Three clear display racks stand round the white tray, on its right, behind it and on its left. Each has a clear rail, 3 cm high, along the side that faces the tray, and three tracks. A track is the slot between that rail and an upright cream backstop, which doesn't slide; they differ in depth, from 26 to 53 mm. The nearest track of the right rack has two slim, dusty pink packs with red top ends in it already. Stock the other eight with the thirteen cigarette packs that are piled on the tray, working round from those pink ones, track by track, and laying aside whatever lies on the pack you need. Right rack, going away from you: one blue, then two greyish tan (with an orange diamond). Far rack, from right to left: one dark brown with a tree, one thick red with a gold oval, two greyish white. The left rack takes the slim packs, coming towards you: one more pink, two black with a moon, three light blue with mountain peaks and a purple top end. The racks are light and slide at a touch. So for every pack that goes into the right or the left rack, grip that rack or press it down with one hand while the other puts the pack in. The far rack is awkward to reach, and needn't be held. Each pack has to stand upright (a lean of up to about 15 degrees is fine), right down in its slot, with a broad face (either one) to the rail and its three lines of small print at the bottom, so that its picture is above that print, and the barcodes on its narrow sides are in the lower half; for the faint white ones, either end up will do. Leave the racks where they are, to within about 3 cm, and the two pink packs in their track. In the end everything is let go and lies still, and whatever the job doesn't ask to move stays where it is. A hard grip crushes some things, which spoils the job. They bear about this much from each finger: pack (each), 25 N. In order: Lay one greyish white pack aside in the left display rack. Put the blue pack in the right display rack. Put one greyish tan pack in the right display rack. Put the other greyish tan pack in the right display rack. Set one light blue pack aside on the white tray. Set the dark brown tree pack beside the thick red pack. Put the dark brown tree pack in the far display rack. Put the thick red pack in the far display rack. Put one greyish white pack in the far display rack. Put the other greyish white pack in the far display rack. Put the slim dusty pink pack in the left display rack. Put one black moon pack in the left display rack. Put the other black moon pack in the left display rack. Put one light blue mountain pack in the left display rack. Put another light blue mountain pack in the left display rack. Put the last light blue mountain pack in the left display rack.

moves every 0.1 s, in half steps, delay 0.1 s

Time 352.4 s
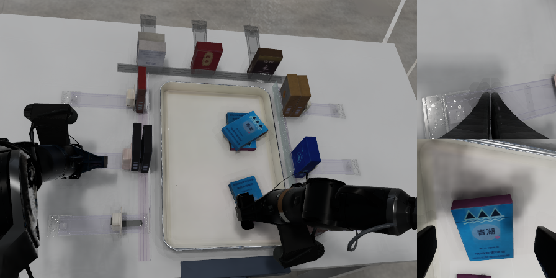C560 R560671306496597524404503473082 L479678331530582548595469493000

L500516482494502503500
L500516480494502503500
L500514482494502503500
L500516482492502503500
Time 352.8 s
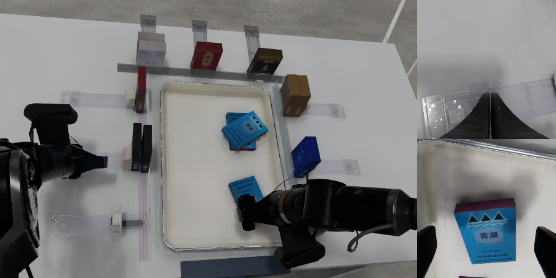C560 R561672305497597524404503473082 L479678331530582548595470492000

L500516482492502503500
L500516482494500501500
L500516480492500503500
L500516480494502503500
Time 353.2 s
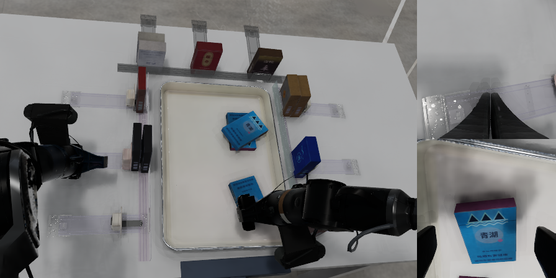C560 R561672305497597524404503473082 L479678331530582548595469492000

R498506502 L500516482494502503500
R498514504 L498514482494500503500
R495518506 L500516482492500501500
R495522506 L500516482492500501500
R495520506 L500514482494502503500
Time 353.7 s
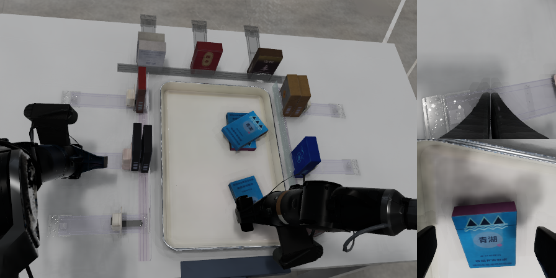C560 R560674306497597524404504472082 L479678331530582548595470492000

R497518506 L500516480494502503500
R497514506 L500516480494502503500
R500512504 L500516482492502503500
R500512504 L500516480492500501500
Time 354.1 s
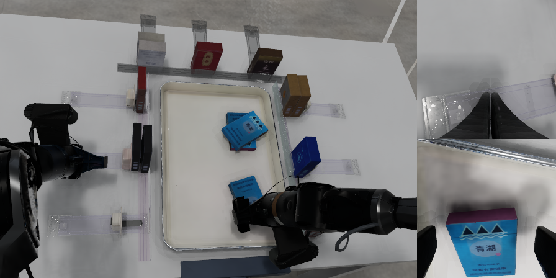C560 R560676306497597524404504471082 L479678331530582548595470492000

R500512504 L500514482492500501500
R500508504 L500516480494502503500
R500504504 L500514482494502503500
R502502504500502500495 L500514482494502503500
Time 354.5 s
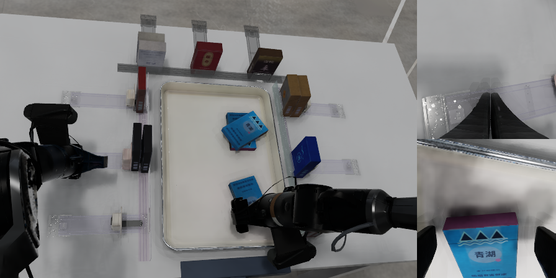C560 R560678306497597524404504471082 L479678331530582548595469492000

R502502502500502500495 L500516482494502503500
R500502502500502500493 L500516482494500501500
R500502502500502500493 L500516480494502503500
R500500502500502500493 L500516480492502503500
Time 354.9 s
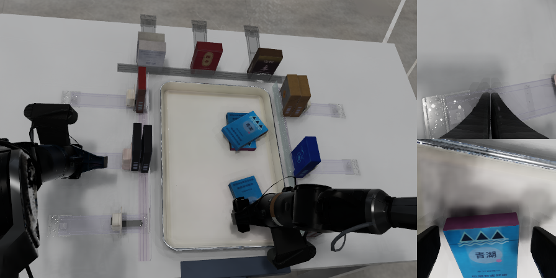C560 R560678306497597524404504472075 L479678331530582548595470492000

R500500502500502502493 L500516482492500501500
R500498502500500502493 L500514482492500501500
R500500502500500500493 L500516480492502503500
R500500500500500500493 L500516480492502503500
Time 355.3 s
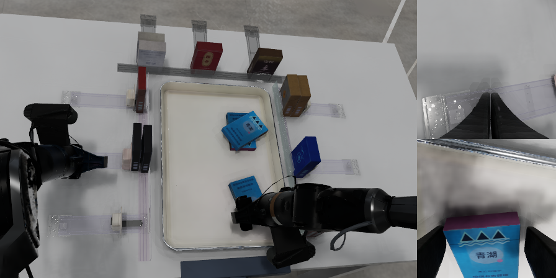C560 R560678307497597524404504472065 L479678331530582548595469492000

R500500500500500500493 L500516480494502503500
R500500500500500500493 L500516482494502503500
R500500500500500500493 L500514482494502503500
R500500500500500500493 L500516480494502503500
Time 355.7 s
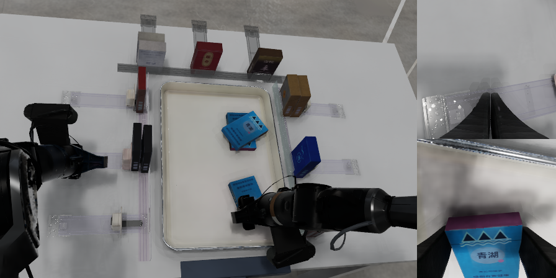C560 R560678307497597524404504472055 L479678331530582548595470492000

R500500500500500500494 L500516480494502503500
L500516480494502503500
L500516482492502501500
L500516482492500501500
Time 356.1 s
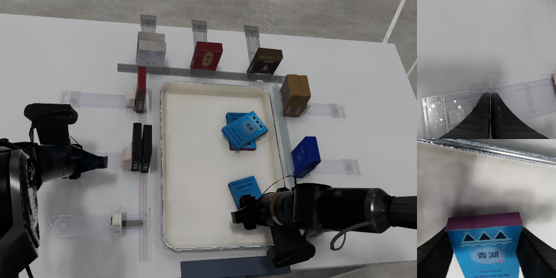C560 R560678307497597524404504472051 L479678331530582548595470492000

R500478500500502502506 L500514482492500501500
R498454502502504504500 L500516480492500501500
R493446505502514514500 L500516480492500503500
R489448507501524524500 L502516480494502503500
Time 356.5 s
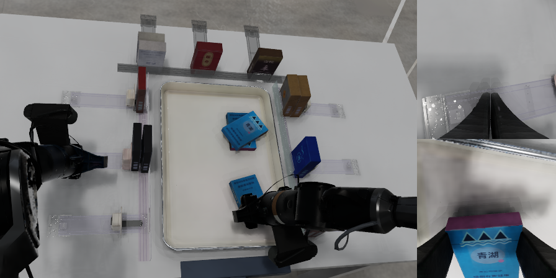C560 R560675307496597524404502473051 L479678331530582548595469492000

R485460510501532530500 L500514482494502503500
R485468510500538536500 L500514482494500503500
R483476508500538538500 L500516482494502503500
R479478510498538540500 L500516482494502503500
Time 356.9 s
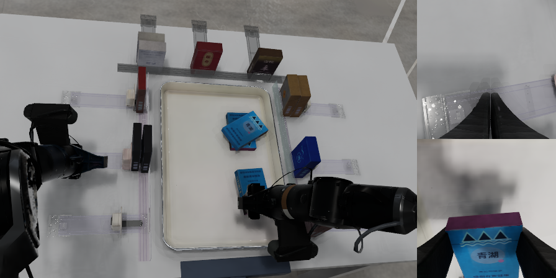C560 R558670309486595526401488490051 L479678331530582548595469492000

R474478513498536540500 L498516482494500503500
R470478513497534542500 L498516482494500503500
R466478512493532544500 L498516482492500503500
R464478512491532543500 L500516480492500503500
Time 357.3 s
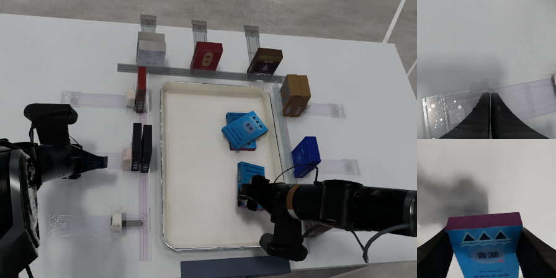C560 R555667311473592529406469510051 L479678331530582549595470492000

R460476512489530543500 L500516482492500503500
R459476509487532543500 L498516482492500503500
R455478507483528542500 L498514482494500503500
R453480507481528542500 L498516480494502503500
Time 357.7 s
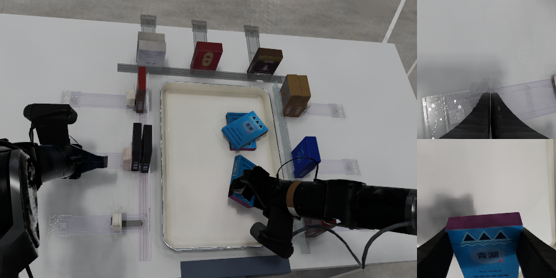C560 R550664313459586530418451528051 L479678331530582549595469493000

R453484505477524542500 L498516482494502503500
R453484503473526541500 L500516482494502503500
R454484499469524541500 L500516482492502503500
R456484497465522538500 L500514482492502503500
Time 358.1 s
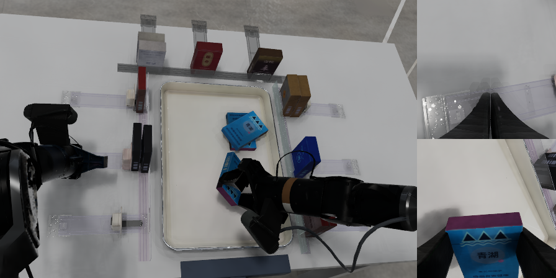C560 R543662314445579527435439545051 L479678331530582549595469492000

R459484491462518536500 L500514482494500503500
R459484489462516534500 L500516480494502503500
R457478489460516534500 L498516482494502503500
R459476489460516534500 L498516482494502503500
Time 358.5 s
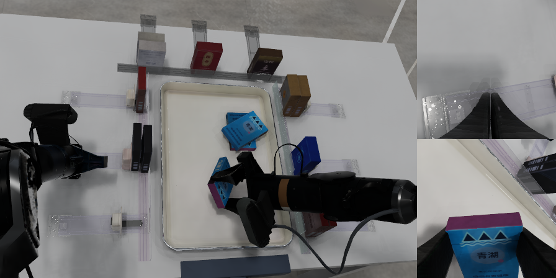C560 R539661313435573519452440564051 L479678331530582548595469492000

R463474488458516532500 L500514482494502503500
R467474486458514530500 L500516480494502503500
R470472484457514527500 L500516480494502503500
R472470483457514527500 L500516480492502503500
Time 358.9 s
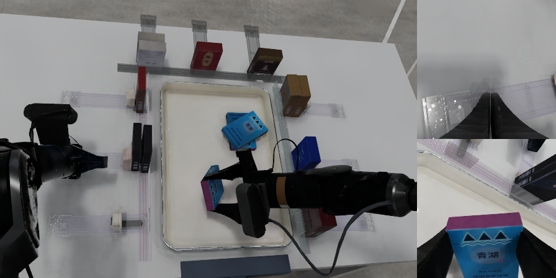C560 R535660312426566510467451581051 L479678331530582549595470492000

R476468483457512525500 L500516480492502503500
R480468482455512525500 L500514482492500501500
R484466482453512523500 L500514482494502503500
R486466480453510521500 L500516482494502503500
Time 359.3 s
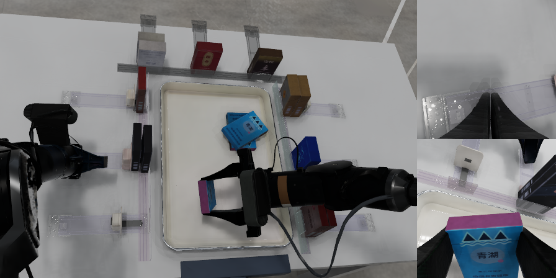C560 R533657309419558501479469593051 L479678331530582548595469492000

R488464479452510519500 L500514482494502503500
R491464477452508517500 L500514482494502503500
R495462475452508517500 L500516480494502503500
R496458477452508517500 L500516482494502503500
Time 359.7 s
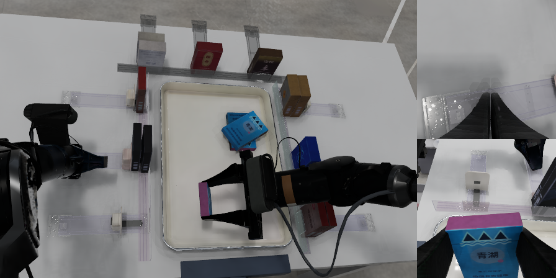C560 R532654305414551492487494599051 L479678331530582548595469492000

R498466484468504513500 L500516480494502503500
R497474490483502508500 L500516480492502503500
R499482494495500506500 L500516480492502503500
R498484498 L500516482492500501500
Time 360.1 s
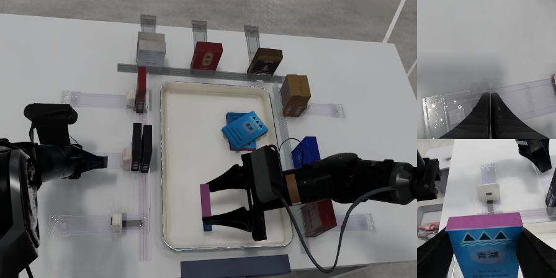C560 R532652303412545487491511599051 L479678331530582548595470492000

R498484498 L500514482494500501500
R498484498 L500514482494502503500
R498488498 L500514482494502503500
R498494500 L500516480492502503500
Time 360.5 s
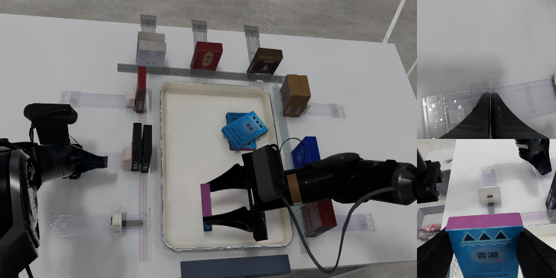C560 R532651303411544487491511599051 L479678331530582548595469492000

L500514482494500501500
L500514482494500503500
L500516482494502503500
L500516480492502503500
L500514482494502503500
R478496498499498508500 L500514482494502503500
R458494495498496514500 L500516482494502503500
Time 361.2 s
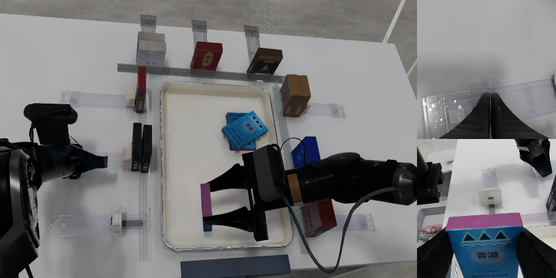C560 R532650303411543487490511599051 L479678331530582548595469492000

R432494492500496522500 L500516482492500501500
R414496492501494528500 L500516480494502503500
R434498495502496522500 L500514482494502503500
R432500496504500523500 L500514482494502503500
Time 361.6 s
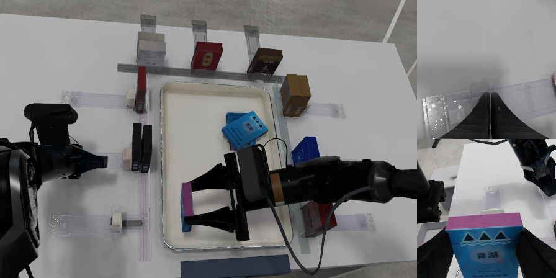C560 R522650302407533485488511599051 L479678331530582548595470492000

R424502495503502525500 L500516480492500501500
R422506497505504525500 L500516482492500501500
R430508498507504523500 L500514482494500501500
R446514500507504513500 L500514482494500503500
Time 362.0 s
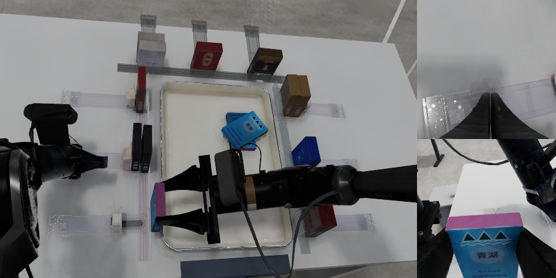C560 R511651301403522486488509599051 L479678331530582548595470492000

R458522497504502504500 L500514482494502503500
R470528497502500498500 L500516480492502503500
R480532498 L500516482492500503500
R480534498503498494500 L500514482494500501500
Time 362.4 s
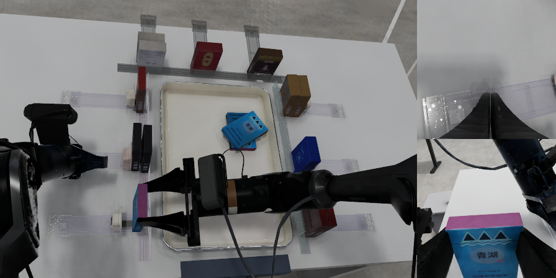C560 R505654302402519488489507599051 L479678331530582548595469492000

R480532498503500494500 L500514482494500503500
R480524496 L500514482494502503500
R482522496 L500516480492502503500
R484522496502500496500 L498516482494500503500
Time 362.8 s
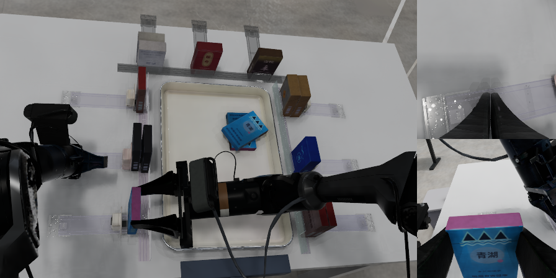C560 R503657301403520488489507599051 L479678331530582548595469492000

R484522498 L500514482494500503500
R484520496503498494500 L500514482494502503500
R488520497503498494500 L498516482492502503500
R490520497503498494500 L498516482492500503500
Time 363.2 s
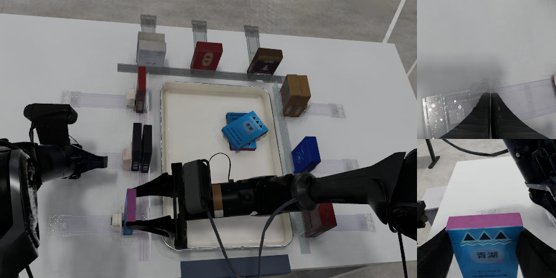C560 R501660302403521488490507599051 L479678331530582549595469492000

R492518495 L500514482494500503500
R494514495 L500516480494502503500
R495510493 L498516482494502503500
R495510493 L498516482494502503500
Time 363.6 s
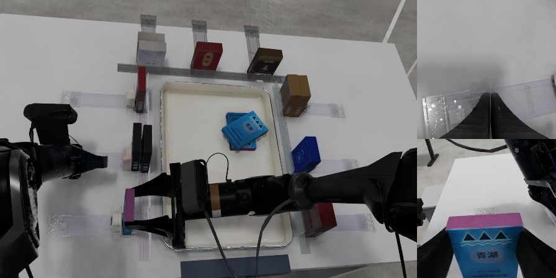C560 R501661302403522488490507599051 L479678331530582548595469492000

R495510493 L500514482494502503500
R495510493 L500516480494502503500
R496508496 L500516480492502503500
R498506496 L500514482492502503500
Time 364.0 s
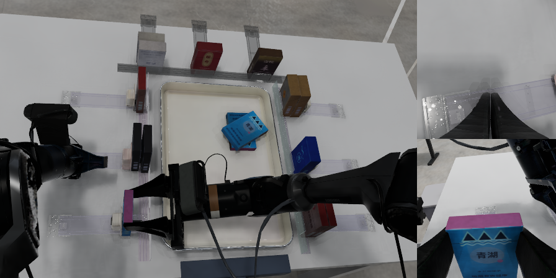C560 R500662301403523488489507599051 L479678331530582548595470492000

L500516482492500501500
L500516480494500503500
L500516480494502503500
L500516482494502503500
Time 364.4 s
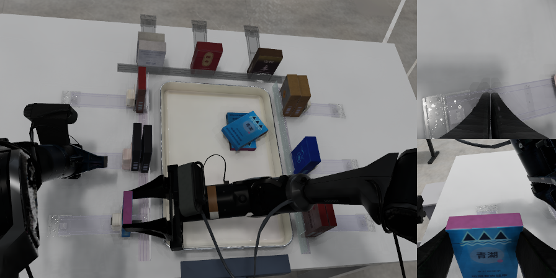C560 R500662301404524488489506599051 L479678331530582548595469492000

L500516482494502503500
L500514480494502503500
R500504500 L500514482494502503500
R500508500 L500516482492502503500
R500508502500500500533 L500516482492502503500
R500504500500500500533 L500516482494500501500
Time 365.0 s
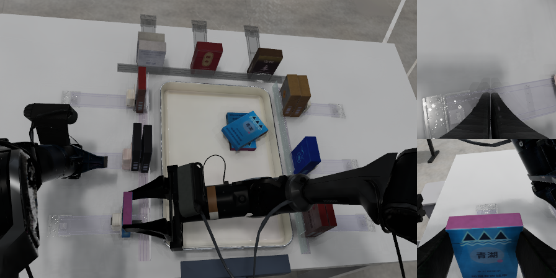C560 R500663301404524488489506599057 L479678331530582548595469492000

R500502500500500500520 L500516480494500503500
L500516480494502503500
L500516482492502503500
L500514482492502503500
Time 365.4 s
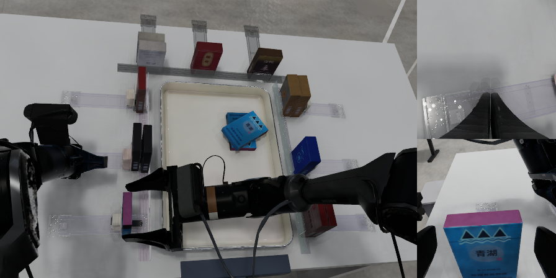C560 R500663301404524488489506599082 L479678331530582549595470492000

L500514482494500503500
R522488504 L500516480492500503500
R544476507498502500500 L498516482494502503500
R564452517492512499500 L498516482494502503500
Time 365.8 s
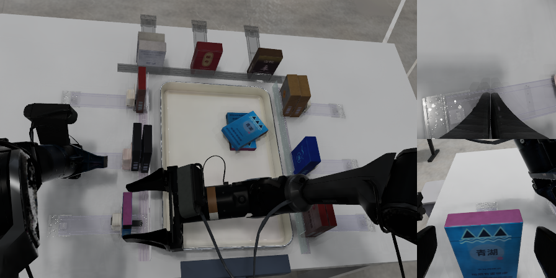C560 R501663301404525488489506599082 L479678331530582548595469492000

R575432533488522497500 L498514482494500503500
R566426544480532496500 L500516480494502503500
R557434551475540493500 L500516480494502503500
R548446556471544493495 L500516480494502503500
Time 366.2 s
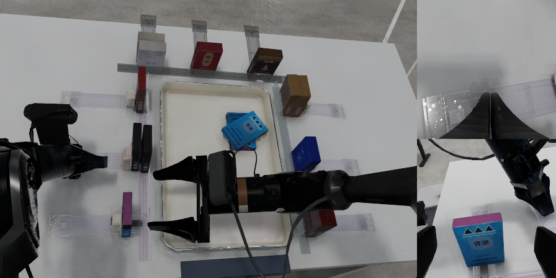C560 R511652305403525496499510599082 L479678331530582548595470492000

R544456559468546494495 L500516482492502503500
R541464561468546494493 L500516480492502503500
R539470563468546496493 L500514482494500501500
R535476562468546496495 L500516480494500501500
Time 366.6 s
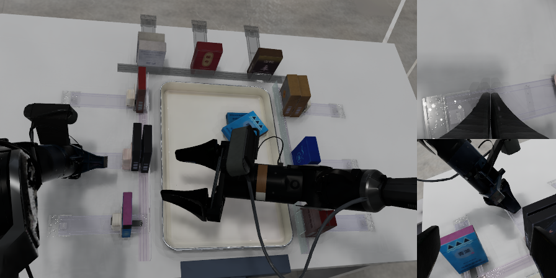C560 R518644313405529514521524595075 L479678331530582548595470492000

R533478564466546498500 L500516482494502503500
R529480566466544498500 L502516480492502503500
R525478567468544500500 L500514480492502503500
R521482567468544502500 L500514482492500501500
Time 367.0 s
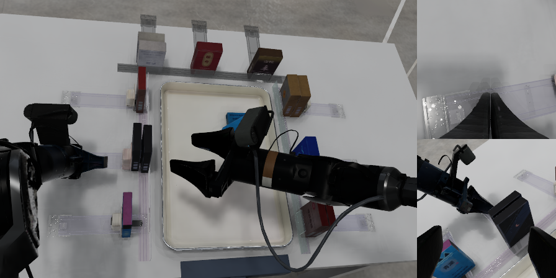C560 R522642322411535531543537582072 L479678331530582549595470492000

R519488565468544502500 L500514482494500503500
R519492563466542502500 L500514482494502503500
R519496563464542500500 L500516482494502503500
R519504561462540500500 L500516482494502503500
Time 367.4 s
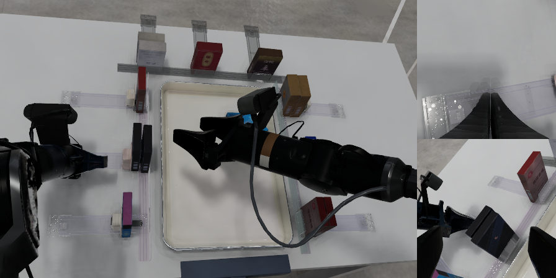C560 R525640331420541544559549564072 L479678331530582548595469493000

R518514556462540500500 L500516482494502503500
R520522553460540500500 L500516480494502503500
R521524549460538498500 L500516480494502503500
R523526547460538498500 L500516480494502503500
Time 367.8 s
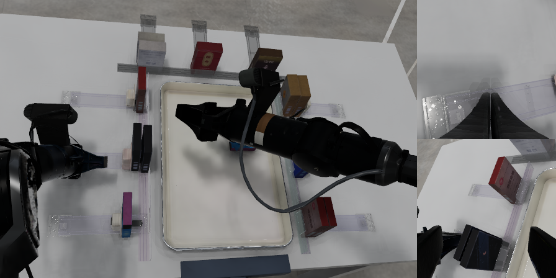C560 R527642339430550551570559540072 L479678331530582548595470492000

R523528543460536498500 L500516482492500503500
R528532541458536497500 L500516482492500503500
R530534538458536495500 L500514482492500501500
R534536534458536497500 L498516480492500503500
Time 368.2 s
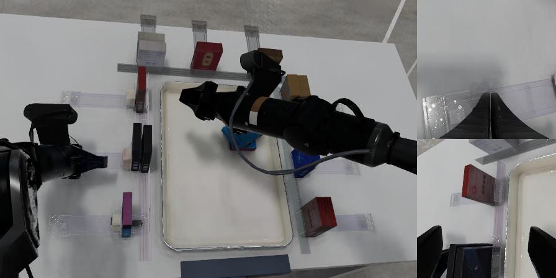C560 R530646345440562552577563514072 L479678331530582549595469492000

R537536532458534495500 L498516480494502503500
R543538529458534495500 L500516480494502503500
R545538525456534495500 L500514482494502503500
R552538522456534495500 L500516482494502503500
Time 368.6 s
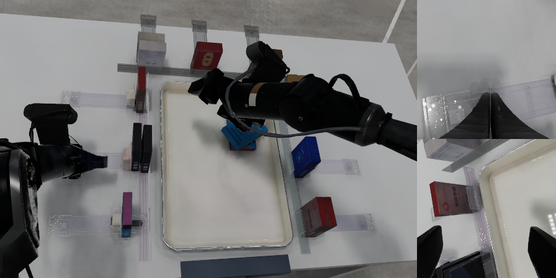C560 R535651350451574547578561487072 L479678331530582548595469492000

R554538520456534493500 L500516480494502503500
R559538517456534493500 L500514480494502503500
R563538515456534493500 L500516480492502503500
R565536509456532493500 L500516480492502503500
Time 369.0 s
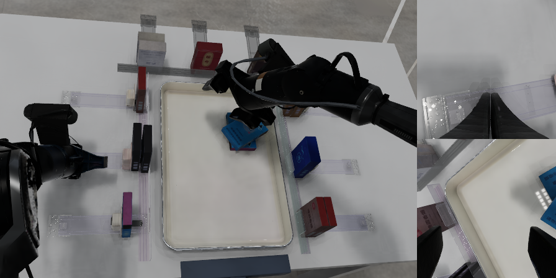C560 R544656353462585538576552461072 L479678331530582549595470492000

R568534508456532493500 L500514482492500501500
R568534502457532491500 L500514482494500501500
R568534500457530491500 L500514482494502503500
R549524495468522494500 L500516482494502503500
